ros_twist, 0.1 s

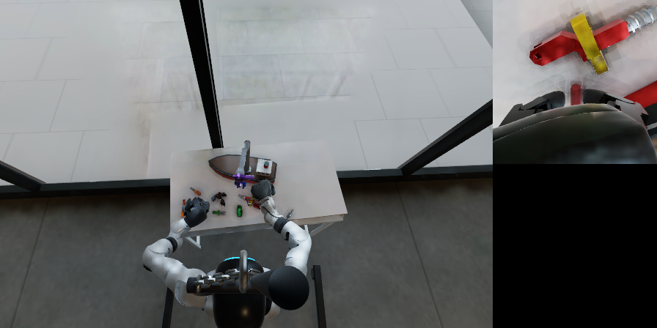R 376 -109 20, 12 -23 -97, 79 62 -5, 21, tips -29 71 131, -24 94 129, -57 44 58. L 334 194 82, 87 26 -41, 23 -97 -13, 27, tips 23 60 122, 23 90 125, 50 34 46. Camera 26 -8 1100, 42 -2 -91, -2 -100 1

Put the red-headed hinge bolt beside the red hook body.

right_twist: {linear: {x: -0.001, y: 0.000, z: -0.019}, angular: {x: -0.04, y: 0.00, z: 0.03}}
right_gripper: {position: 0.012}
right_thumb: {thumb_x: 0.000, thumb_y: 0.000, thumb_z: 0.000}
right_index: {index_x: 0.000, index_y: 0.000, index_z: 0.000}
right_middle: {middle_x: 0.000, middle_y: 0.000, middle_z: 0.000}
left_twist: {linear: {x: 0.000, y: 0.000, z: 0.000}, angular: {x: 0.00, y: 0.00, z: 0.00}}
left_gripper: {position: 0.033}
left_thumb: {thumb_x: 0.000, thumb_y: 0.000, thumb_z: 0.000}
left_index: {index_x: 0.000, index_y: 0.000, index_z: 0.000}
left_middle: {middle_x: 0.000, middle_y: 0.000, middle_z: 0.000}
